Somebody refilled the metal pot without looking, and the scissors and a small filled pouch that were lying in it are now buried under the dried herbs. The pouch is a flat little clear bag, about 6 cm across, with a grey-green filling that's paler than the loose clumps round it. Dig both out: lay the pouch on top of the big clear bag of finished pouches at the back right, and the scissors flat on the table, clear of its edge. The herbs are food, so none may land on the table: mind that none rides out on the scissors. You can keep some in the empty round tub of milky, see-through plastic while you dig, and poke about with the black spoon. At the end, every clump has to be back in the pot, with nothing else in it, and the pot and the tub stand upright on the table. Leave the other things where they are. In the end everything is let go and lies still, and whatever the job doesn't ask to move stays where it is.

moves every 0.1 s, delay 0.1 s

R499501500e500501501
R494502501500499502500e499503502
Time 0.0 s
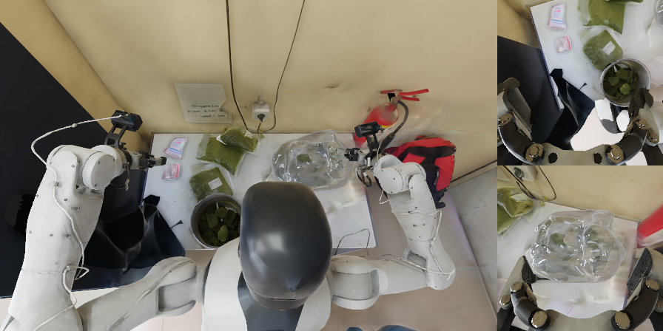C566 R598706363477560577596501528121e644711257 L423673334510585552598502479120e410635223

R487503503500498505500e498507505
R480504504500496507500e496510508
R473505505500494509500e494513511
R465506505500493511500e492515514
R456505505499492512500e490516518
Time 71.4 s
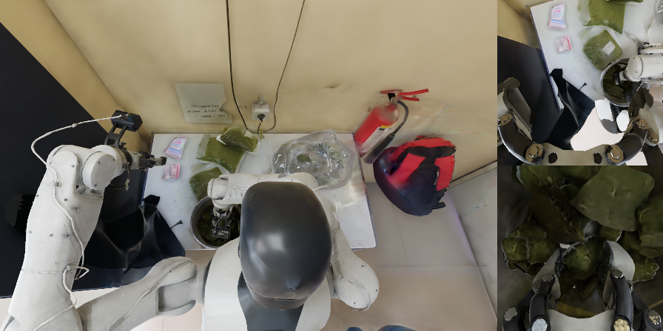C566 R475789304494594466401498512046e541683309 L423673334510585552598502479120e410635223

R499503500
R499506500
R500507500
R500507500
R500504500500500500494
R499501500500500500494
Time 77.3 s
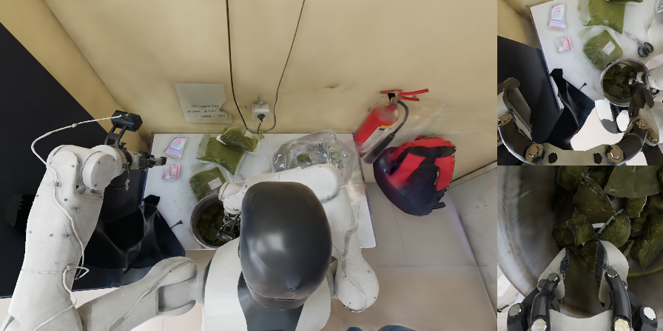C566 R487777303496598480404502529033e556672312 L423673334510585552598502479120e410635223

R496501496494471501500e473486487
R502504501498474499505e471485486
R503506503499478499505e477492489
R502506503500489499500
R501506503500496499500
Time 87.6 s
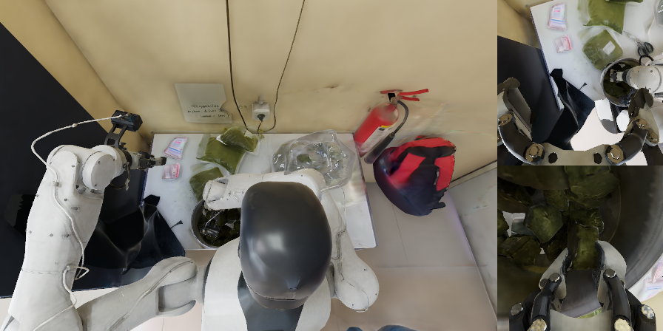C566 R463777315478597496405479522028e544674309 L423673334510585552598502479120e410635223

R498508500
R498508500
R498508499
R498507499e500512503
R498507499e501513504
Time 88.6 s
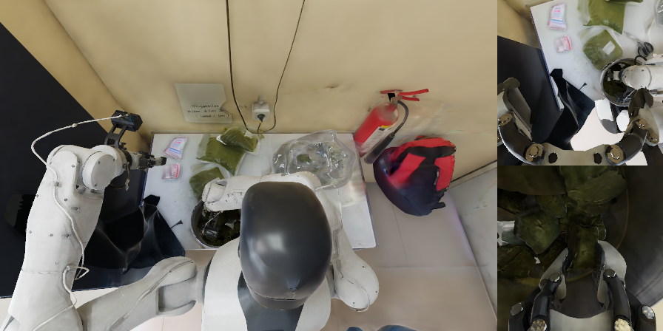C566 R461783315478597496405479522031e543681310 L423673334510585552598502479120e410635223

R500500500500500500509
hold
hold
hold
R501496500
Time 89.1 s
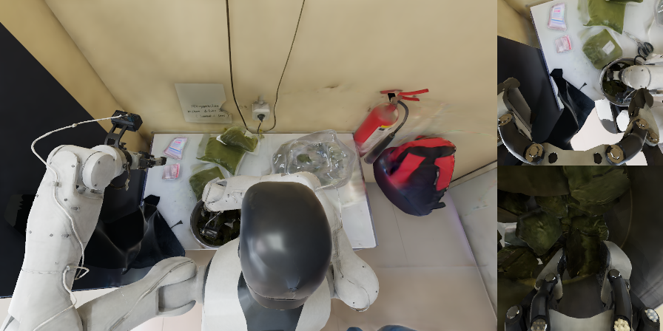C566 R461783315478597496405479522039e543680310 L423673334510585552598502479120e410635223

R501491500
R504486498498503500500
R507483497497506500500
R511486496494514499500
R513491494491520498500
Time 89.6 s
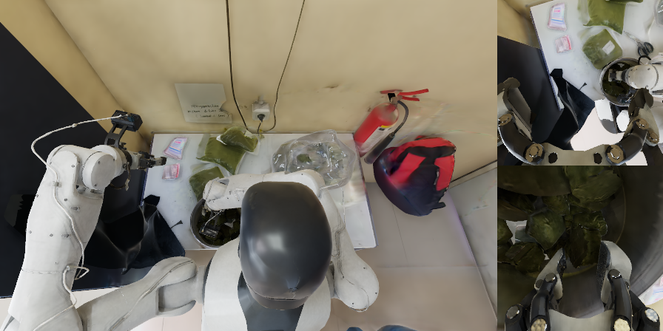C566 R464777313477597493408481533040e547677311 L423673334510585552598502479120e410635223

R514497493489523498500
R515501492489526498500
R516504493489526498506e519507509
R516505493488524498506e522511511
R511508492489519499505
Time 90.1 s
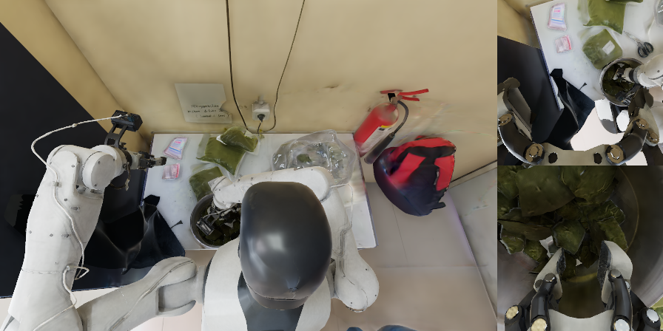C566 R471777310475596485432494573044e553677313 L423673334510585552598502479120e410635223

R508511493493514499500
R505512495496507499500
R504511497498502499500e505514504
R501506498e504511503
R500502498
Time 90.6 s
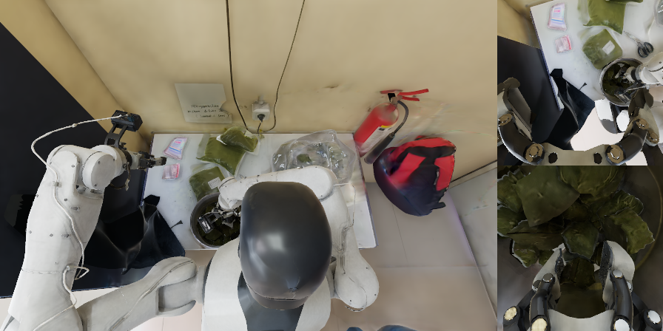C566 R473782308474595482441500581046e557681315 L423673334510585552598502479120e410635223

hold
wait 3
R500503500500502500500
R501506500500503501500
R502507498499503501500
R502508498499503500500
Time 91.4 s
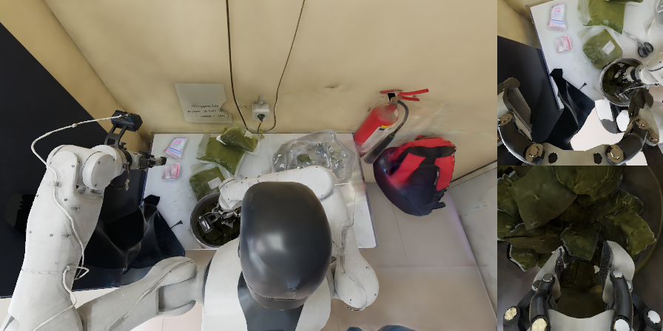C566 R473783308472594483444499583046e558683316 L423673334510585552598502479120e410635223

R501507498499503500500
R502507497499504500500e506512503
R501506497499503501500e507512503
R500506497
R500506498
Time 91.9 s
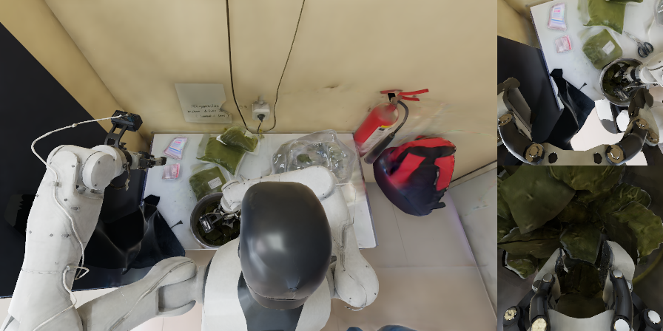C566 R473787308471594483449499586046e560687317 L423673334510585552598502479120e410635223

R500507499
R500507500
R500507500
R500508499
R500508499
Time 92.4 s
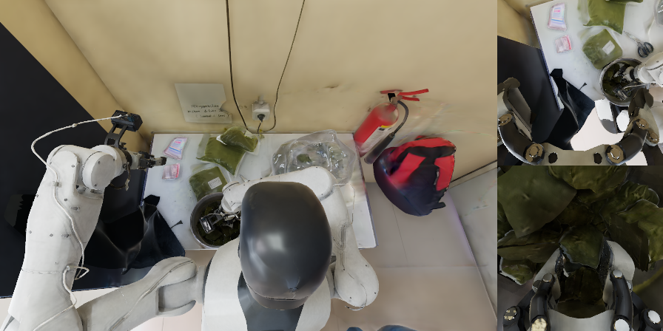C566 R474790308470594483449499586046e560689317 L423673334510585552598502479120e410635223

R499508500e501512501
R499508500e501512501
R500505499
R500502500
hold
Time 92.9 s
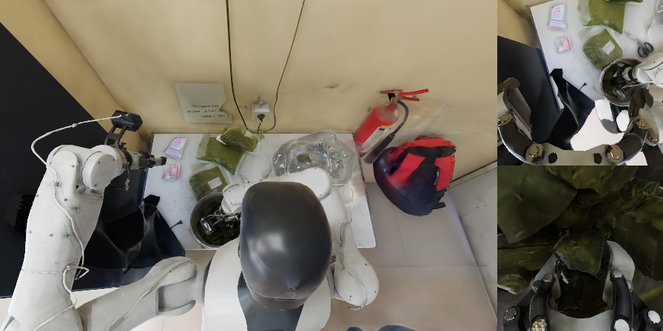C566 R473792307471594483448499586046e560692317 L423673334510585552598502479120e410635223

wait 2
R500501500500500500495
R500500500500500500495
R500500500500500500494
R500500500500500500494
R500500500500500500494
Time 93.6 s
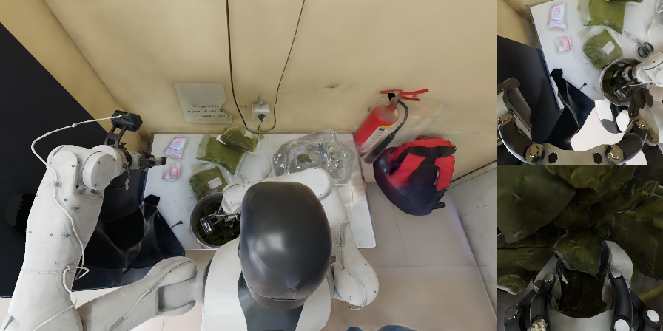C566 R473793308471594483449499586042e560692317 L423673334510585552598502479120e410635223

R500500500500500500494
R500500500500500500495
R500500500500500500495
R500500500500500500507
hold
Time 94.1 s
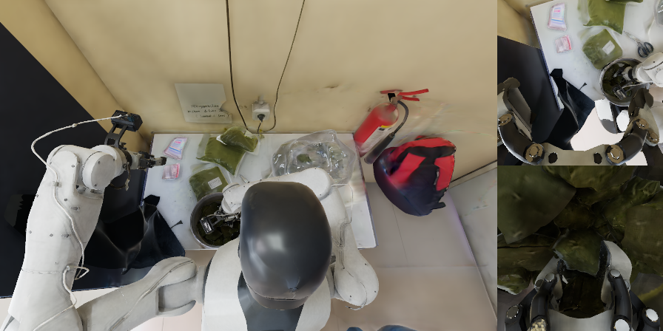C566 R473793308471594483449499586040e560692317 L423673334510585552598502479120e410635223

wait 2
R500497500
R500495500
R499488500
R498482500
R496479500
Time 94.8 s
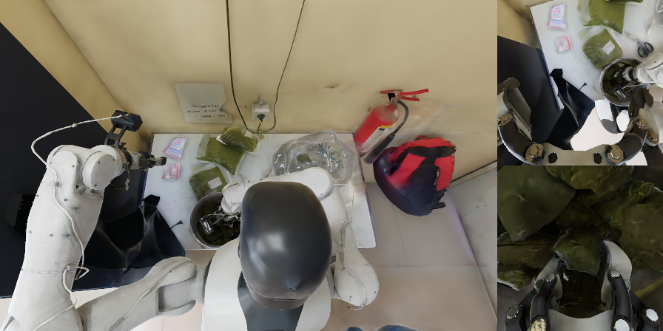C566 R473789308471594483449500586040e560690317 L423673334510585552598502479120e410635223

R495479500
R496483500
R497488500
R499494499e501502500
R499497498e501504501
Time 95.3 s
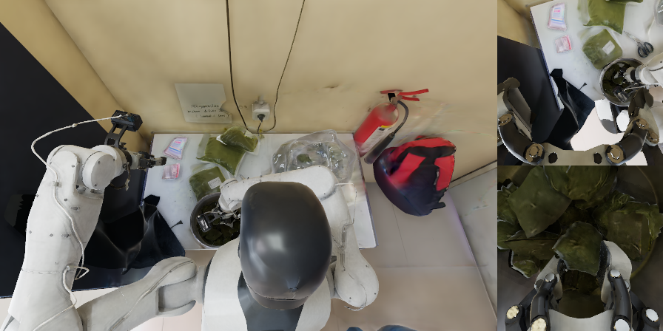C566 R471782308470594484449499586040e560687317 L423673334510585552598502479120e410635223

R500499498
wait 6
R498499499
R495497499
R490496498500500498500
R485495497501500496500
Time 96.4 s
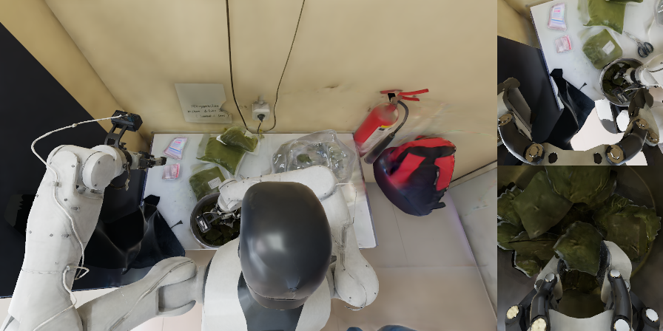C566 R470781307472594483449500586040e558688316 L423673334510585552598502479120e410635223

R482495497503500495500
R482495497504500495500
R486497498503500496500e483508495
R489499499502500497500e489511497
R493500499
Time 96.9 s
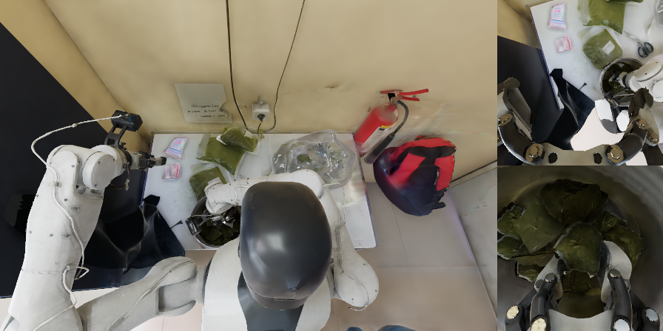C566 R464780306480597487449500586040e550688314 L423673334510585552598502479120e410635223

R496500498
hold
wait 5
R500503501
R500505501
R500507500
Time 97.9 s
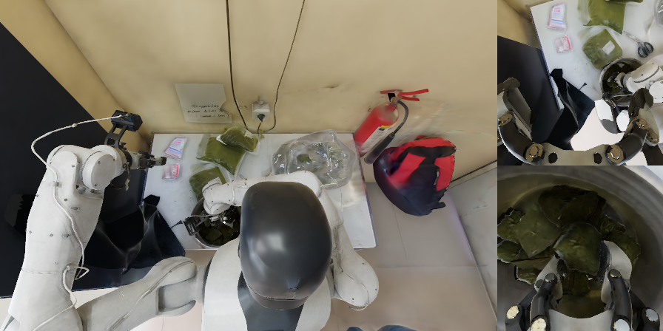C566 R463781306480597487449501586040e548691313 L423673334510585552598502479120e410635223

R500507500e502513501
R501508501e503515502
R500500500
R500500500
hold
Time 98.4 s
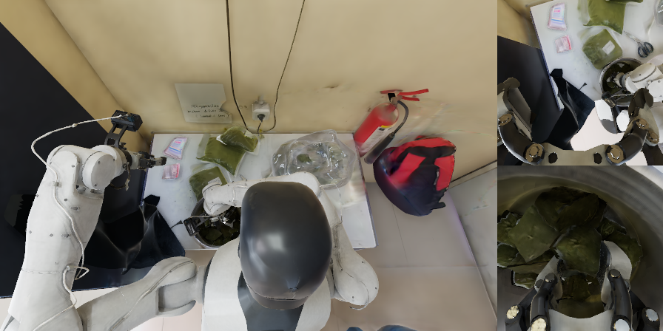C566 R462782306480597487448501586040e549694314 L423673334510585552598502479120e410635223

hold
R500501500500500500514
R500501500500500500511
R501500501500500500507
R500500501
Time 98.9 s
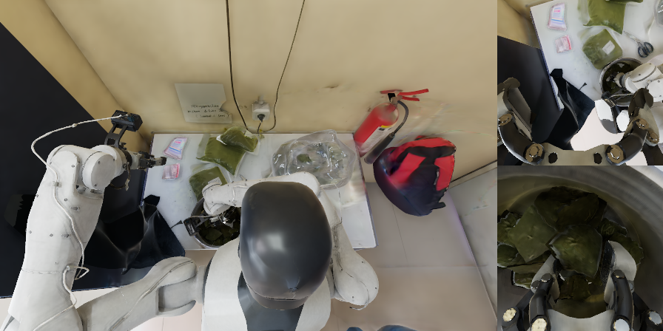C566 R462782306480597487449501586050e549693314 L423673334510585552598502479120e410635223

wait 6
R501497500
R503494501
R509490504501498499500
R514488507502496499500
R523490510503492497500e517495506
R530493512505489496500e519496506
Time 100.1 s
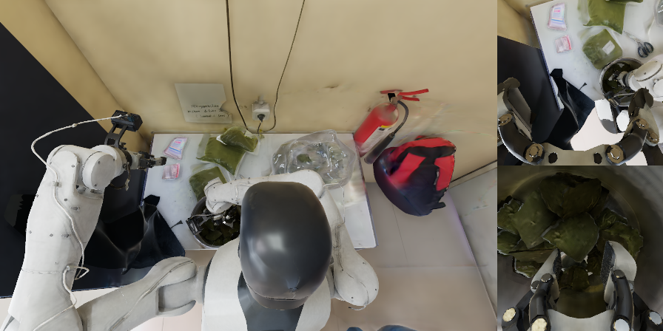C566 R468779308483598488443500582050e553691315 L423673334510585552598502479120e410635223

R532499512505489495500
R533502512505488495500
R528506512504491496500
R522508510502494497500
R513508505501497498500
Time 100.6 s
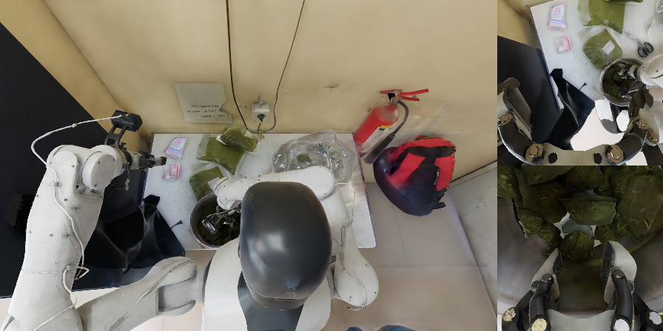C566 R482780314492599493429499571050e560689317 L423673334510585552598502479120e410635223

R508507503
R503504500
R502502500
hold
hold
